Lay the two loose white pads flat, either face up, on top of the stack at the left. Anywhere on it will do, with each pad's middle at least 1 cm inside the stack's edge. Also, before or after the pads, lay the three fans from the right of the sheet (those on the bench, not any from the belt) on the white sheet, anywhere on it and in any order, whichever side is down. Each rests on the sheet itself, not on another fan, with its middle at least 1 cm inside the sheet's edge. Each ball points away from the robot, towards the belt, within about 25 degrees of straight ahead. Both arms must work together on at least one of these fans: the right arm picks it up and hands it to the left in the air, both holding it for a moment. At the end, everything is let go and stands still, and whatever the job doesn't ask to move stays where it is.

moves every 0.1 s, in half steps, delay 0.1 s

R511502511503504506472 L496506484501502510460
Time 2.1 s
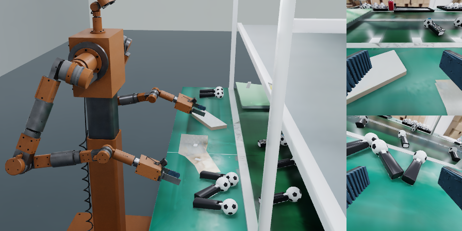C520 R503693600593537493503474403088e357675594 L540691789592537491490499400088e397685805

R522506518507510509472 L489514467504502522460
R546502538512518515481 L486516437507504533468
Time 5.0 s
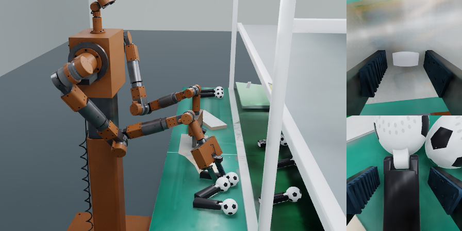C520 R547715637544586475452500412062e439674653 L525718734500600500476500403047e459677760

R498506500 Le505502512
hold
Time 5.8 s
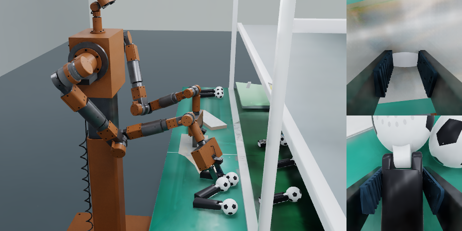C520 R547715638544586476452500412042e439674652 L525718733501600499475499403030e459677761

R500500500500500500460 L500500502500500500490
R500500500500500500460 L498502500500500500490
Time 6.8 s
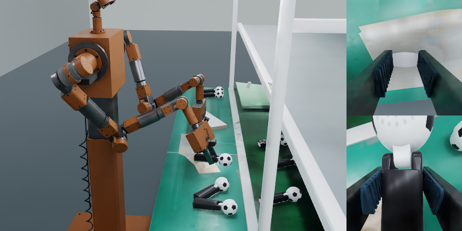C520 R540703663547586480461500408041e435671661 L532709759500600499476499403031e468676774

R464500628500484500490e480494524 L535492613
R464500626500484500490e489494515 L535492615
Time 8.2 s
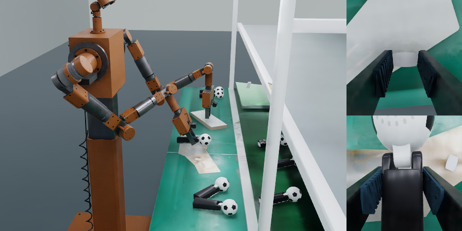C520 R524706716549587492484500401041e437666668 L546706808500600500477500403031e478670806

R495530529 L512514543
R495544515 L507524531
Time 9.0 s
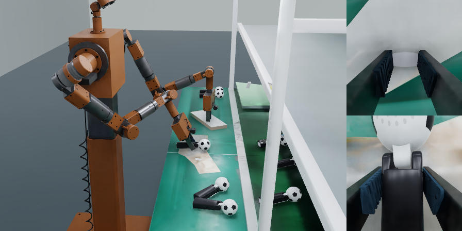C520 R523715721550586492484500401041e440667665 L548713813500600499476500403031e477671809

hold
R502500500500498500520 L500500500500500500514
R502500500500498500520 L500500500500500500512
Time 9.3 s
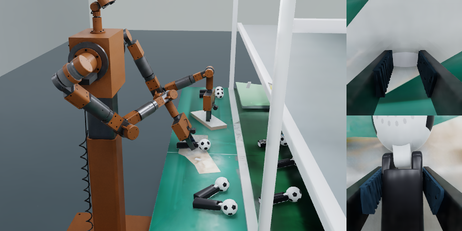C520 R523715721550586492484500401043e440667665 L548713813500600499476500403035e477671809

R500500500500500500516 L500500500500500500506
hold
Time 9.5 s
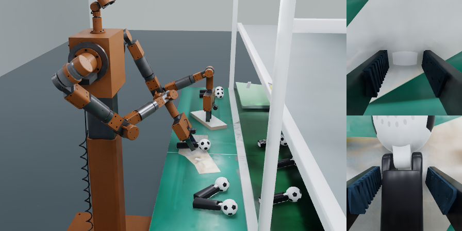C520 R523715721550586492484500401060e440667665 L548713813500600499476500403042e477671809

hold
hold
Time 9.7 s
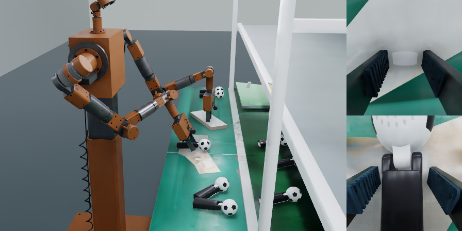C520 R523715721550586492484500401060e440667665 L548713813500600499476500403042e477671809

hold
R500478498 L499480492
R500456496 L498460484
R505444471 L492460442500504500500
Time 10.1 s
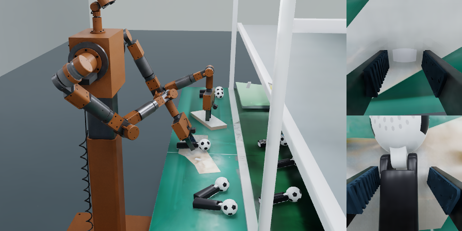C520 R523711720549586492484499401060e440667665 L547709812500600500476500403042e478670808

R509442445 L484468401500508500500
R511462429500488500500e523530431 L482482375498512500500
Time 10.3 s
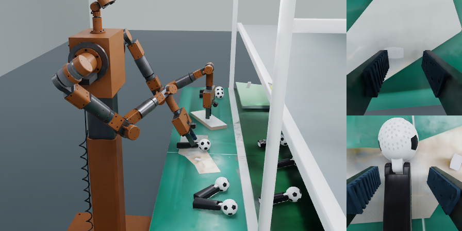C520 R523704714550586492485500401060e442668662 L546705802500600500474500404042e479670803

R512482422500474500500e521540407 L479492371500512500500
R517494392500472498500 L477496370500512500500
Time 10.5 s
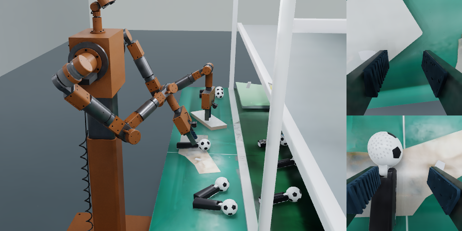C520 R525702707550586497495500400060e444672653 L544704789500600500470500405042e478671795

R516496378500474498500 L477496368498510500500
R515500366498478500500 L477496368498510500500
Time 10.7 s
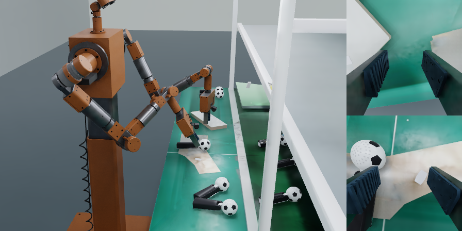C520 R526701695551586503506500400060e445676642 L542704775500600500466500406042e477672787

R515498370500478500500 L477494368500512500500
R517498368500476498500 L477494368500512500500
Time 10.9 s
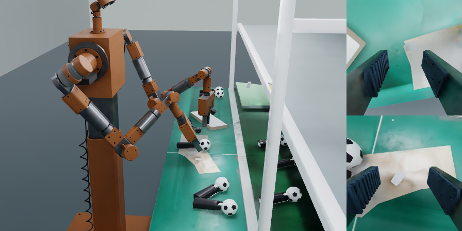C520 R528700682550586508515500401060e445679629 L539703762500600500462500407042e477672779

R517498366498476498500 L475496368498510500500
R517498368498476500500e489506393 L475496370498510500500
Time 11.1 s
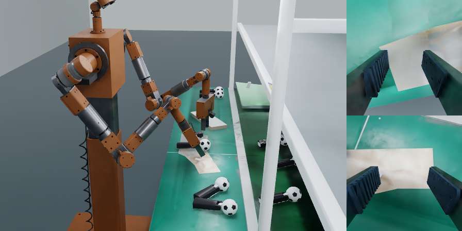C520 R529700669549586512525500403060e445681617 L537702748500600500459500409042e475671770

R517498368500476500500e488500395 L477494368500512500500
R515498368500478500500 L477494368500512500500
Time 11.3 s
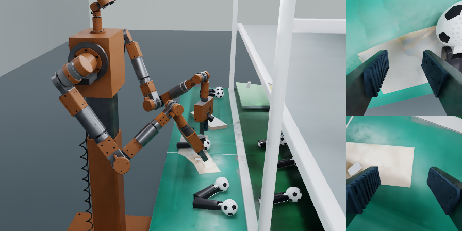C520 R531700656547586518534500406060e443681606 L534702734500600500455500411042e474669762

R515498366498478500500 L477494370500510500500
R515496368498476500500 L475494370500510500500
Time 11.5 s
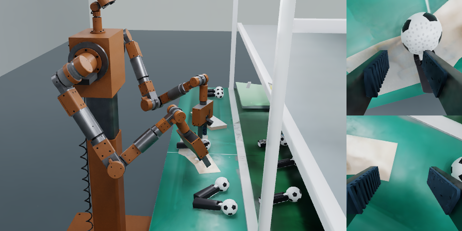C520 R532700643545586522543500410060e442680594 L532702720500600500452500412042e473666755

R515496368498476500500 L475494368500512500500
R514496376500478500500 L478506380500510500500e510466455
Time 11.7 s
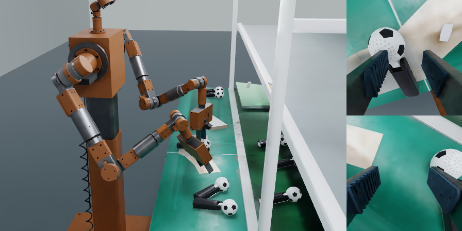C520 R533700629543587526552500415060e441678584 L529702706500600500448500414042e473662748

R515496382500480500500 L479516392500508500500e513468469
R511498412500486500500 L490528441
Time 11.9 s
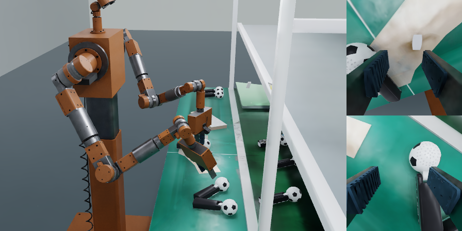C520 R534700618540587530559500419060e440675576 L527704695500600500446500416042e474659744

R506498441498492500500 L496536476
R503500474 L497522494
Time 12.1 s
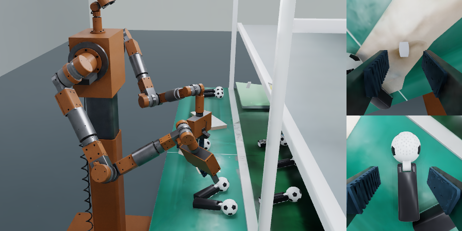C520 R535700612539587530561500421060e440673572 L527705691500600500445500417042e474658743

R501500494 L498508500e507502509
Le509500509
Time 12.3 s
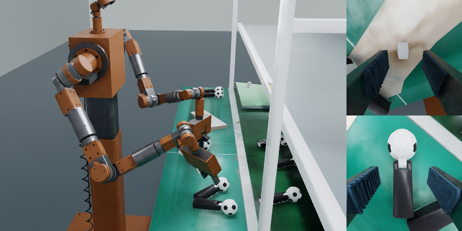C520 R535700610539587530562500422060e440672571 L526708691499600500445500416042e474659743

hold
hold
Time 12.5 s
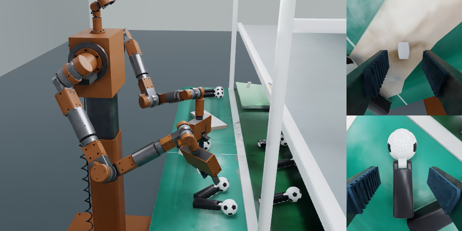C520 R535700610539587530562500422060e440672571 L526708692500600500445500416042e474659744

hold
R507518507500498500500 L500518502
R512536515502496500500 L500538504500498500500
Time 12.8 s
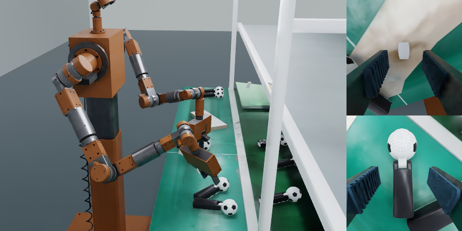C520 R536701610539587530562499422060e440673571 L527709691500600499445500416042e474659744

R507558511 L499544506
R503570506 L498544504e509512525
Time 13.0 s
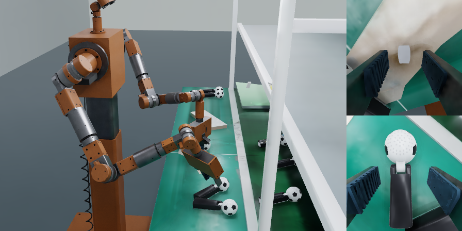C520 R538705611540586532563499422060e439674572 L527713692500600500446500416042e474661746

R498558502 L500530502e514506525
R496538500 L503518506
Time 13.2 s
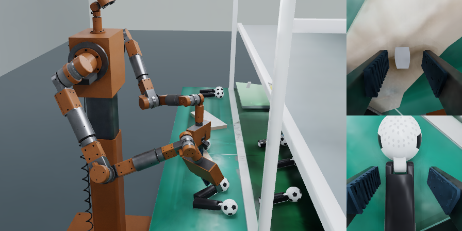C520 R538711612539586532563500422060e437675573 L526717692500600500446500416042e474661747

R498518500 L500508502
R498506502
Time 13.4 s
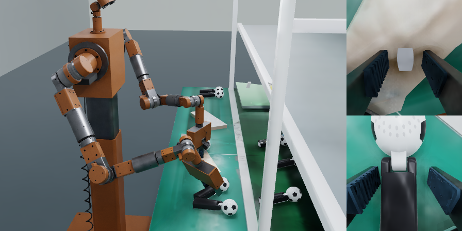C520 R538714612539586532563500422060e436675574 L527718692500600500446500416042e475661748

hold
hold
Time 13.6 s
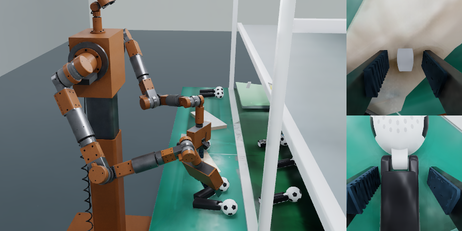C520 R538714612539586532563500422060e436675574 L527718692500600500446500416042e475661748

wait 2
R500500500500500500460 L502500500500498500467
R500500500500500500460 L500500500500498500467
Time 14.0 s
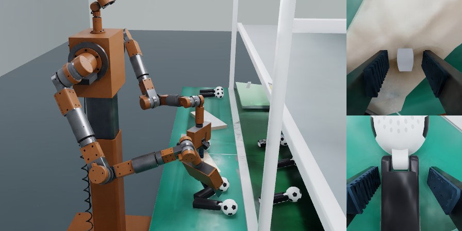C520 R538714612539586532563500422050e436676574 L526718691500600500446500416033e475661748

R500500500500500500460 L500500500500500500477
R500500498498500500462 L500500502500500500489
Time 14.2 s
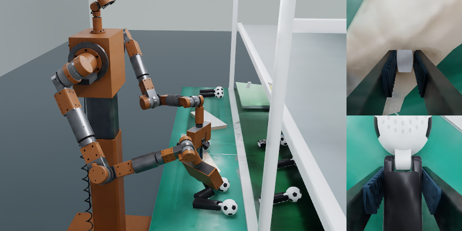C520 R538714612539586532563500422038e436676574 L527718691500600500446500416019e475661748

R500500500500500500463 L500500500500500500491
R502500500500500500463 L500500500500500500491
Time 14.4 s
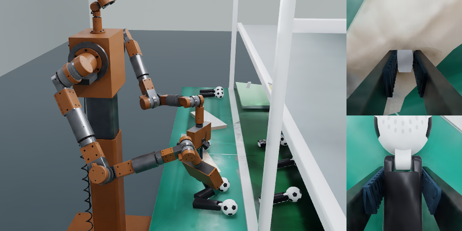C520 R538714612539586532563500423038e436676574 L527718692500600499446500416019e475661748

L500500500500500500491
R500478502 L500478500
R498458504 L500456500
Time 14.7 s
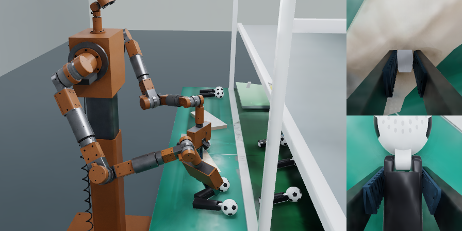C520 R537714612538587531563500422038e437675574 L526717693500600501446500416019e476661748

R497450526 L506428516
R499444550 L509408531
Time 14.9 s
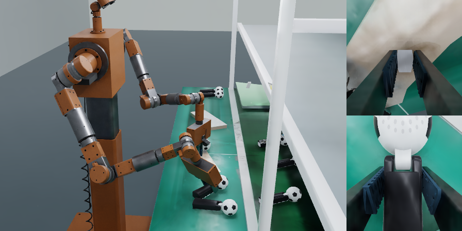C520 R536709614538587531563500422038e438675574 L526710694499600501446500416019e477660748

R498460559500512498490 L521432568e533500547
R498478559500524498490 L528462600e533514573
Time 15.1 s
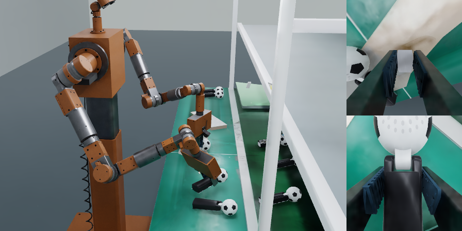C520 R536705618539587530561500421038e440675576 L527703698500600500446500416019e479660750

R491490589502528498490 L534488623
R489496614502532500490 L532502621500498500490
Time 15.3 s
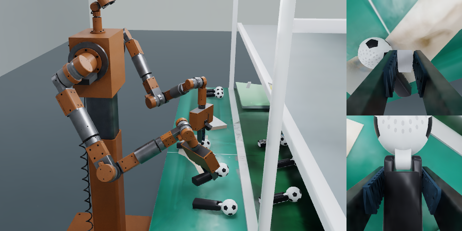C520 R536702627544587524549499413038e441677584 L532699712500600500446500416019e482662760

R486498628500530500490 L532510625
R487496630500530500490 L530508626
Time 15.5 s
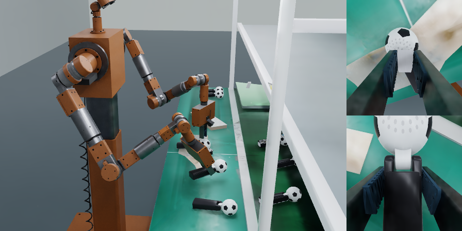C520 R535703639546587518538499408038e442680595 L535700725500600500447500415019e483665769

R487496630502530500490 L530508626
R487496630502528498490 L530508626500498500490
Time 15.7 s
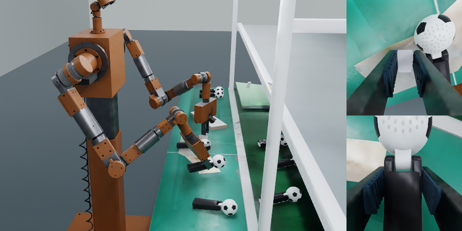C520 R534702652548587512526499403038e443681607 L538701738500600500447500415019e484666778

R485498630502528498490 L530508626
R485498632502530500490 L532508625
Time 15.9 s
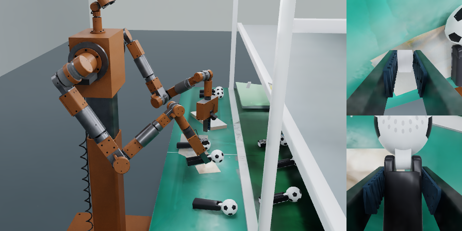C520 R532702665550586507515499401038e444681619 L541702751500600500447499415019e485667787

R485496630502530500490 L532508625
R484496628502530500490 L531508628500496500490
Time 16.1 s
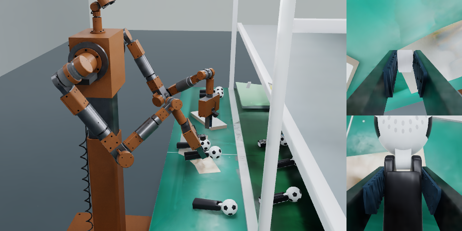C520 R530703678550586501502500400038e443679632 L545703764499600500447499415019e485667797

R488500604500528500490e489470616 L530506626
R490500581500528500490e491468595 L530506626
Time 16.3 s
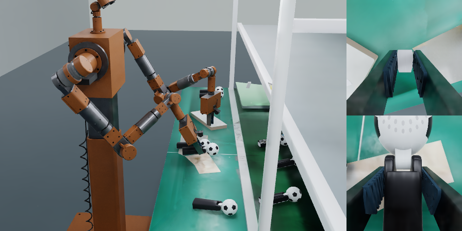C520 R529703689550586495491499400038e443676644 L548704777500600499448499414019e485666805

R491512567502516500490 L528510618
R492522563 L527512610
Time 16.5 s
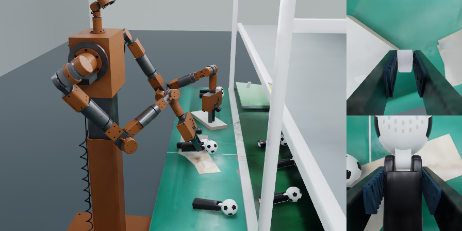C520 R528704696550586492484501401038e442674651 L551705790500600499448499414019e484664813

R495534535 L517520575
R499544508 L510526543e490502517
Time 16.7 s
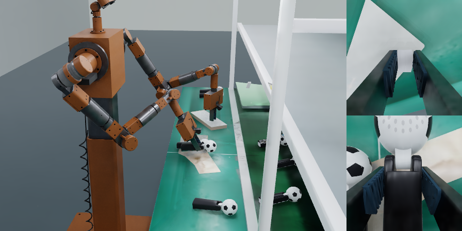C520 R528707700550586492484501401038e441673653 L554706800500600500449500414019e484663818

R500538500 L504530516
R500528498 L498534504
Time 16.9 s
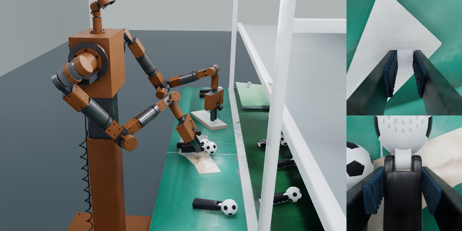C520 R528711700550586492484500401038e440674653 L554709801500600499449500414019e483664819

R500514500 L498520500
Re507500493 L500506500
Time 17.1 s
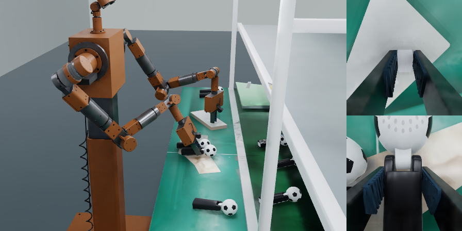C520 R528713700550586492484500401038e440674652 L553713801499600499449499414019e482664819

Re509500493
hold
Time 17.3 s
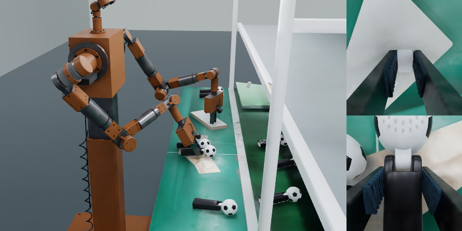C520 R528713701550586493484501401038e440674652 L554713801500600499449499414019e482664819

hold
hold
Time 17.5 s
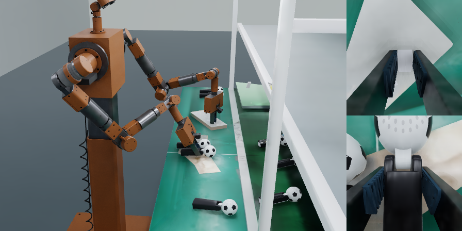C520 R528713701550586492484501401038e440675652 L554713801500600499449499414019e482664819

R500500500500498500523 L500500500500500500514
R500500498500500500523 L500500500500500500512
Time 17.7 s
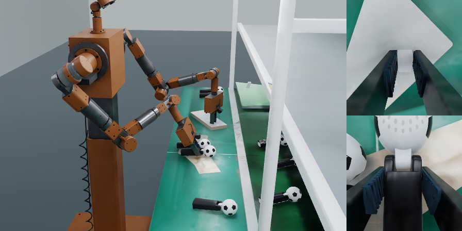C520 R528713701550586493484501401041e440675652 L554713801500600499449499414023e482664819

R500500498500500500519 L500500500500500500506
R500500500500500502507
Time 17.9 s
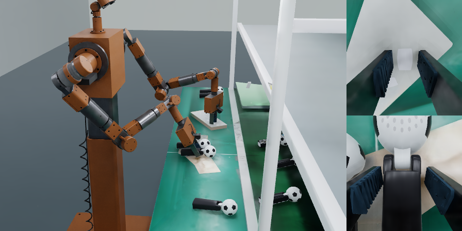C520 R528713700550586492484501401060e440675651 L554713801500600499449499414030e482664819

hold
hold
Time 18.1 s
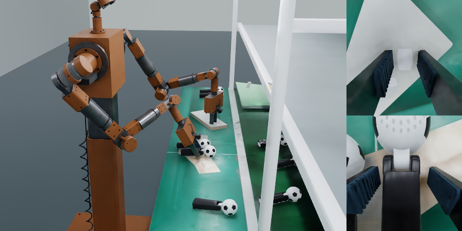C520 R528713700550586492484500401060e441675651 L554713801500600499449499414030e482664819

hold
R500476498 L500480500
R500452496 L500462500
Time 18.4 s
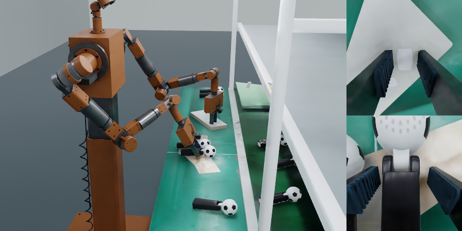C520 R527712699549587492484499401060e441674652 L553711801499600500449499414030e483664819

R502440460500500498500 L502438500
R500440422500502496500 L500422500
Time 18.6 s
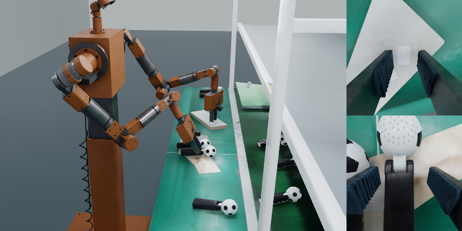C520 R527705698550586493485501401060e442674650 L553705801499600500448499414030e485662819

R499464388497508494500 L504436498
R499486371497510494500 L504456500
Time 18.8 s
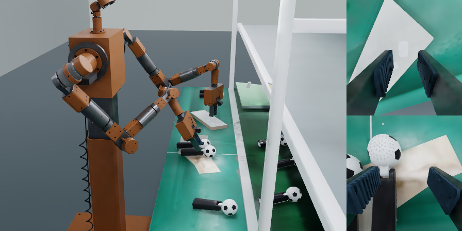C520 R528699686553585491482500402060e442677644 L554697801500600499448500414030e487660819

R499496363497510494500 L502478500
R499496363499508494500 L500494500
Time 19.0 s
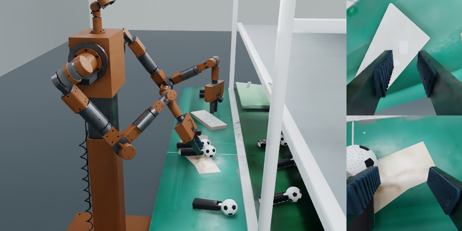C520 R528699672554584488479500402060e440680636 L554695801499600500448499414030e488659818

R497498364499508494500
R496500362497508494500
